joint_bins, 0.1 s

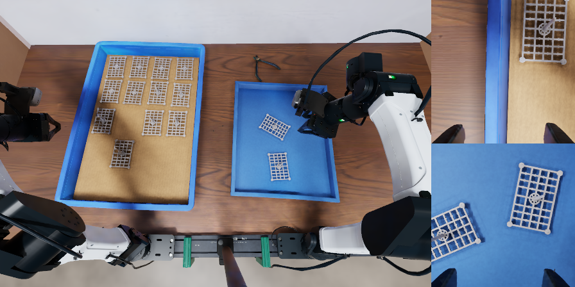R joints -5 95 85 -72 -23 -72, 327 -219 197, 16 38 -91, 92 -38 0, 43. L joints 45 99 92 -67 19 42, 308 474 225, 43 -2 -90, -2 -100 2, 43. Camera 55 28 794, 34 0 -94, 0 -100 0

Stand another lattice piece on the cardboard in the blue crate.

127 129 129 127 128 125 122 128 128 128 128 128 128 123
